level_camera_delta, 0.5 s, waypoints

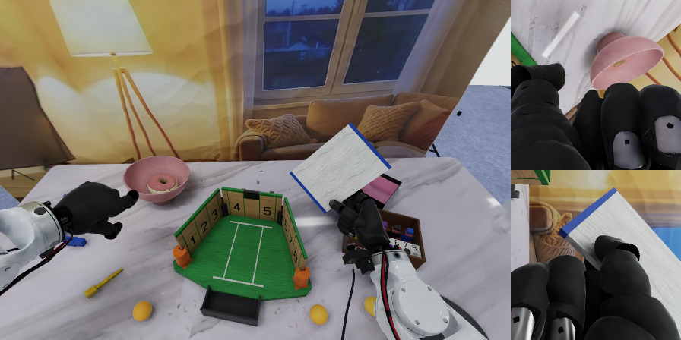R 178 425 344, -80 -32 52, -33 -49 -81, 5, tips -46 -122 186, -38 -133 191, -50 -116 104, -25 -109 113, -14 -106 107. L -303 424 300, 14 96 26, 11 -27 95, 32, tips -24 117 209, -10 148 210, -23 116 122, -2 109 119, 11 106 111. Camera 619, -1 69 72, 100 2 0

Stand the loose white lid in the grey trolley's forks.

R467466533518463446495t500500500i500500500 L500500500500500500501t500500500i500500500
